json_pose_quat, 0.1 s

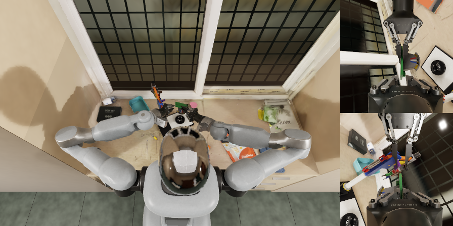R 494 -25 280, 70 66 -26, 54 -25 80, 6. L 477 24 309, 64 -50 -59, -54 25 -80, 19. Camera -151 26 1309, 50 2 -86, 0 -100 -2
{"right": {"position": [0.494, -0.025, 0.280], "rotation": [0.070, 0.512, 0.607, 0.604], "gripper": 0.006}, "left": {"position": [0.477, 0.024, 0.309], "rotation": [0.171, -0.442, 0.773, -0.422], "gripper": 0.019}}

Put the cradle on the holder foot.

{"right": {"position": [0.491, -0.018, 0.285], "rotation": [0.069, 0.509, 0.606, 0.608], "gripper": 0.000}, "left": {"position": [0.477, 0.025, 0.308], "rotation": [0.171, -0.443, 0.772, -0.422]}}
